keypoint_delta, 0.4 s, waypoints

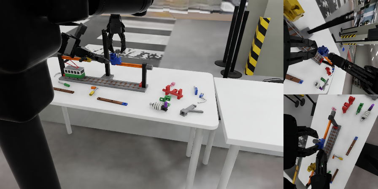R -131 341 1059, -2 96 26, -100 1 -9, 31. L -194 402 1065, 77 50 40, 46 -1 -89, 0. Camera 559, 0 50 86, 100 -1 0

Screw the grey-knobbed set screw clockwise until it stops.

R517496507465500514477500457 L500500500
